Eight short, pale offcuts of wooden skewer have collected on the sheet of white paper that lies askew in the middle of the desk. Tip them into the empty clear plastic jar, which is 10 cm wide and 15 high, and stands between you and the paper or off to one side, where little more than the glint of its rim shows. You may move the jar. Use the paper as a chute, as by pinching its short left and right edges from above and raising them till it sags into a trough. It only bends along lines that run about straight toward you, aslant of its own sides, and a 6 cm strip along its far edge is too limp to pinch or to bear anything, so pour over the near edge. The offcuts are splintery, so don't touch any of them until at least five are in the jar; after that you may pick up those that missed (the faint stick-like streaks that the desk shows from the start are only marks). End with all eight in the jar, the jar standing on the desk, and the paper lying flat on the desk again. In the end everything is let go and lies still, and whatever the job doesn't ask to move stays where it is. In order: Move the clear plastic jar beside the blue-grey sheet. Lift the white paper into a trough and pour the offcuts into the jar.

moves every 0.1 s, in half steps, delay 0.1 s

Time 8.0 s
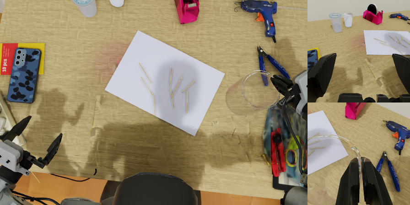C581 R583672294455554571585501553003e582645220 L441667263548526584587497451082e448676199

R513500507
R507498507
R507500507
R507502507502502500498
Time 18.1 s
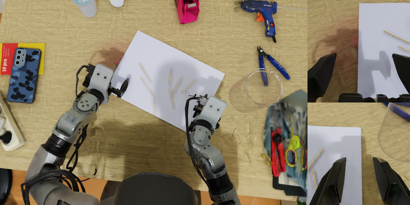C581 R551703285539554575589500454036e552679210 L477704305538558572589500454082e439670233

R500510500 L498510502500500500460
R502512502 L496514502500500498469
R502512502 L500516500498500498488
R502510502500502498500 L502516500
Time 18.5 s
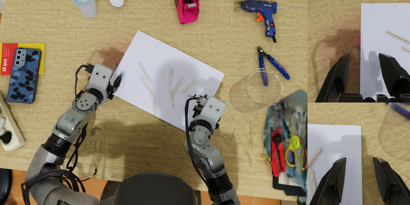C581 R551705285539554575589500454036e552679210 L476705306537557573589500454040e439670233

R500510500 L502518498
R500510500 L502516500
R500508502 L502516500
R500508502 L504514500
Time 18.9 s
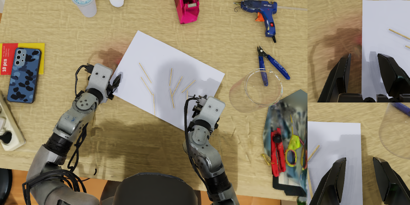C581 R551707285540554574588499453036e551679210 L476707306537558573589500455038e439671233

R500510500 L504514500
R500510500 L504516498
R500510500 L504516498
R500510502 L504516496
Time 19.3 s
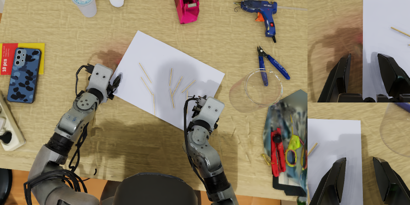C581 R551709285540554574588499453036e551679209 L476708307537557573589500455038e440671234

R500510500 L504516496
R500506500500500500464 L506512495498500500462
R500500500502500500464 L504510496498500500462
R498500500500500500478 L504508496498500500477
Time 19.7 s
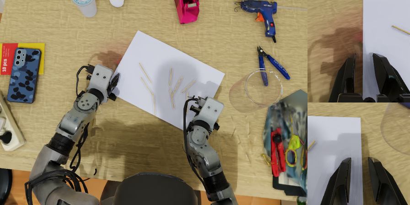C581 R551710285540554574588500453015e551679209 L476710307537557573589499455016e440672234

R502498500500502500492 L502508496498500500492
R502500500500502500492 L502508496498500500493
R502500500500500500492 L502506496498500500493
L502504496
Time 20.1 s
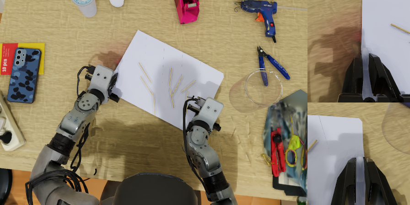C581 R551710285540554574588500453009e551679209 L476710307537557573589499455008e441672233

L502504498
L502504498
L502504498
hold
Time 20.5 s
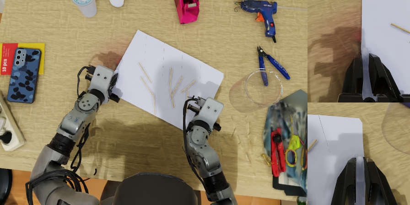C581 R551710285540554574588500453009e551679209 L477710307537558573589499455008e441672233

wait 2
R500488502 L500490500
R500476502 L502476502
R498476502 L502474502
R497474506 L505464508
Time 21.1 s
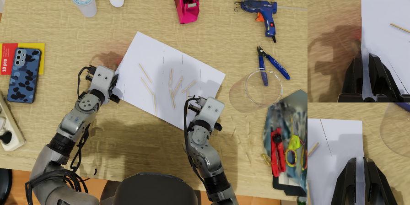C581 R551708285540554574588499453009e551679209 L477710306537559572589499455008e441672234

R495472507 L507462509
R495466509 L511458509
R493466509500500500492 L511458509
R493470507 L511462507
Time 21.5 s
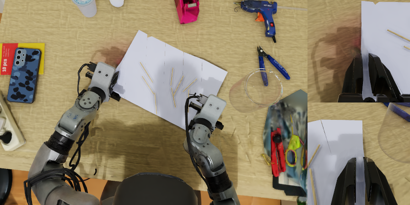C581 R551703287540553574588499453009e551679211 L478704307537559572589500455008e440670235

R495472509 L511462509
R493472511498498502492 L515462508502500496493
R493470513 L515462508
R493472511498496500492 L517462508500498496493
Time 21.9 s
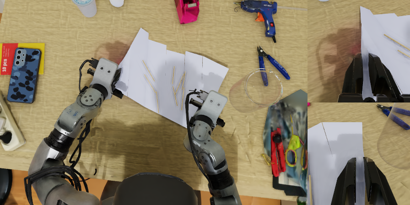C581 R551698288541554574588498453009e551678214 L480699308537559572589499455008e441669238

R493474511 L517466508
R493474513 L521466508502498496493
R495474515500496500492 L519468508501496494493
R496474517 L523466510501496494493
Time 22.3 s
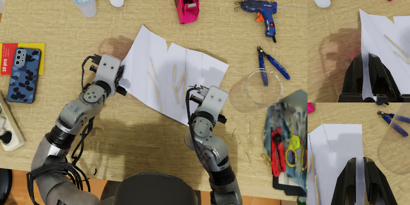C581 R551694290540554574589497454009e551678217 L483695309537559572590498456008e442669240

R496474517500496498492 L523466510501496494493
R497476514 L521468508
R497476514500496500492 L521468508501498494493
R498476516500494500492 L523468510501496494493
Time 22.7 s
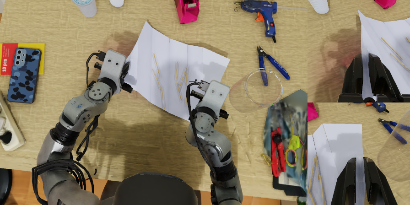C581 R551689293540553575590495456009e552677222 L487690310536558573591496458008e445669243

R498474518500494498492 L525468509501496494493
R498474518 L523470510501496494493
R500480516498496498492 L519472510502496496493
R502480516 L521472510501496494493
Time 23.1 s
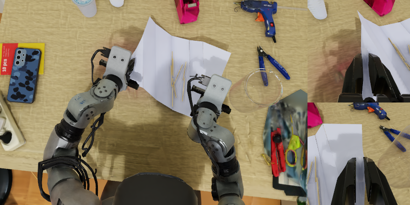C581 R551685295539552576591494458009e552675225 L491687311536557574591494460008e448669246

R500478516500494498492 L521470510501496494493
R500476518 L521468510501496494493
R500476518500494498492 L523468510501496494493
R500478516 L521470510502496496493
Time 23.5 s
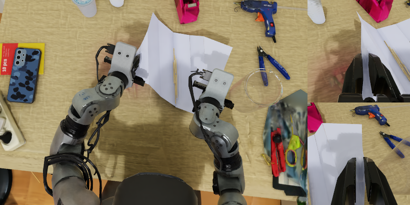C581 R551681298537552577592493460009e552673229 L495683313535556575592492462008e452669249

R503478514500496498492 L521470508504496496493
R505476514502496498492 L521468508504496496493
R505474514504494498492 L521464508505496493493
R505474514504494498492 L523462508505496493493
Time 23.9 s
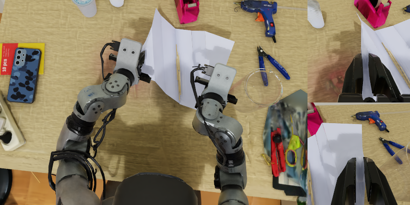C581 R552677300537550578592491462009e553671232 L498679314534555576593491465008e456668251

R503476514504494498492e497492514 L521466506506496495493
R505472514506494499492e499492514 L519464506508496495493
R511470513506496497492 L517464504510496495493
R515464512510496497492 L519458504510496495493
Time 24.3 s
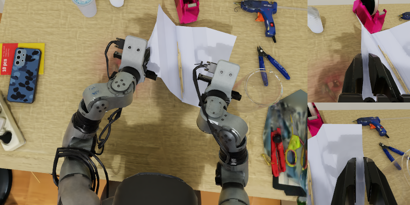C581 R553674302535548580593491465009e554670233 L501675314533553578594490467008e459668253

R513466513510496497492 L521454504511496493493
R511470513508494499492 L520458502509498493493
R511468511508494499492 L518460502510498495493
R511468511508496499492 L520456502512498495493
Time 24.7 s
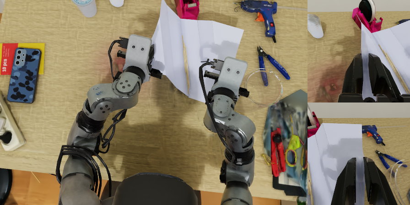C581 R556669303534544583594490466009e557668234 L504670315532549581595490469008e462667254

R511466509508496499492 L520456502512498495493
R511466511510494501492 L520458500512498495493
R511468509508494501492 L520460500510498497493
R511468509508496501492 L522460500510498497493
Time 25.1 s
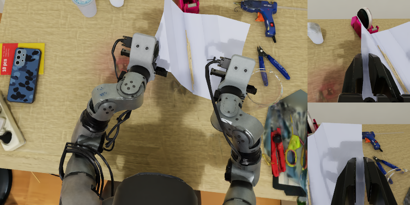C581 R559664305533540585594490468009e559666235 L506665315531545584595490470008e465666255

R511466509508496501492 L522460500508498497493
R513466509508496499492 L522462500508498497493
R513464509508496499492 L522462500508498497493
R511468507506496499492 L520464500508500497493
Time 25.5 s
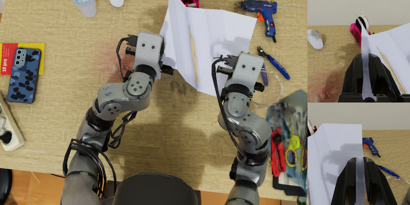C581 R562659306532536588595490470009e562664235 L510659315530541586595490472008e469664257

R515468506506498501492e523478504 L522464500506500497493
R515468508504498502492e524474503 L522464500506498497493
R517468510504496502492 L526464499
R513470511 L524466501
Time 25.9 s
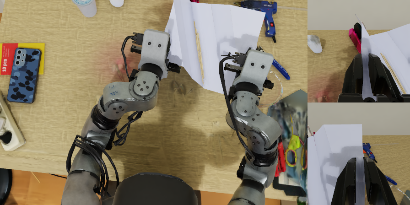C581 R565655306531533589595490470009e566661235 L512654315529538588596490473008e472662258

R513472509504496502492 L522468502504498498493
R517472508 L524470501
R521472510 L526468501
R525468509502500500492 L526466503
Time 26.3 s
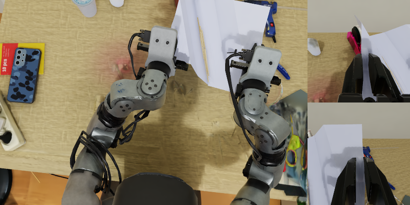C581 R567651308529532590596490473009e568657236 L516650315528538588596490474008e475659259

R525468509 L526468501502498498493
R523470508500498500492 L524470501
R523474508 L526472501
R527474505 L528472501504498498493
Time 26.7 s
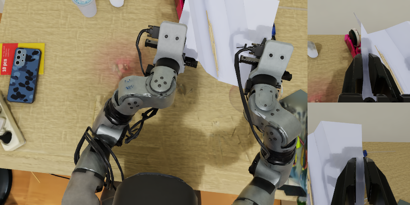C581 R570647309529532590596488474009e570653237 L520646316527538588596489475008e479656261

R529472507502498502492 L530472499
R531470507e521468492 L530470499
R531472505 L528472501504498500493
R527476505504500502492 L530474499504496500493
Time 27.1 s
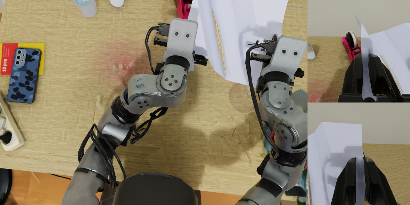C581 R576643309529532590596487474009e574649235 L525642316527537589596489476008e483652261

R523478506 L532476499
R533476505504498502492 L532476499504496498493
R537474506 L534476498
R533476505 L530478499
